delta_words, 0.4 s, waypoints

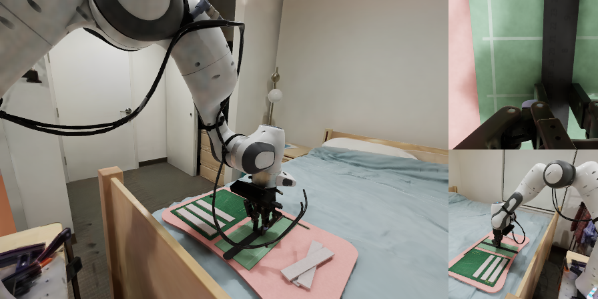R 145 418 569, 1 100 -1, -72 1 69, 26. Camera 458, 2 26 97, 100 -7 0

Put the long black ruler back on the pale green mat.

R right 8 down 1 away 2 tipaway 1 close 26
